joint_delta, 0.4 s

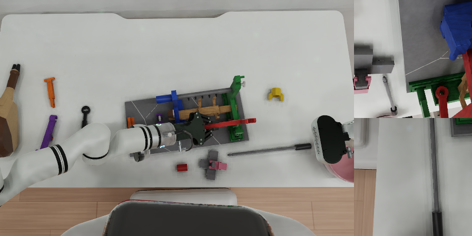R joints 19 57 -130 -99 72 66 -62, 235 -378 116, 1 -2 -100, 100 9 1, 31. L joints -34 -102 157 72 17 12 -223, 286 -85 115, 21 -85 -49, 97 12 21, 12. Camera 145 3 861, 22 1 -98, -2 -100 -2

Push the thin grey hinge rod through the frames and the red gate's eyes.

R498550475540464475496494 L500500500500500500500494
